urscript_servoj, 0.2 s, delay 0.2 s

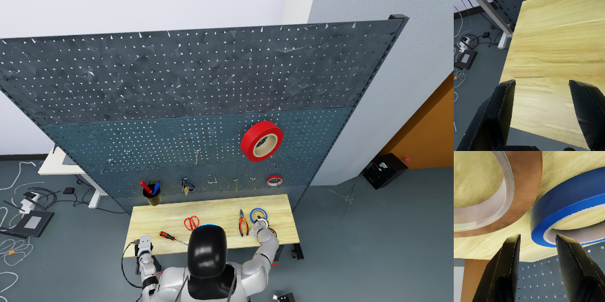R joints -62 -38 105 46 -23 17 23, 331 -268 29, 47 -33 -82, 69 71 12, 30. L joints 5 28 24 4 -5 17 -4, 211 396 89, 71 46 -53, 25 -87 -42, 47. Camera -91 -58 1198, 63 0 -77, -1 -100 -1
servoj([-1.0841, -0.6595, 1.8266, 0.8112, -0.4092, 0.3029, 0.4010]) # right
rq_move(161) # right
servoj([0.0917, 0.4854, 0.4161, 0.0737, -0.0952, 0.3052, -0.0614]) # left
rq_move(109) # left

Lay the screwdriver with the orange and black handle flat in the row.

servoj([-1.1437, -0.8024, 1.8401, 0.4535, -0.4545, 0.4810, 0.5062]) # right
rq_move(160) # right
servoj([0.0429, 0.6084, 0.2019, -0.1181, 0.0743, 0.7078, -0.0346]) # left
rq_move(110) # left
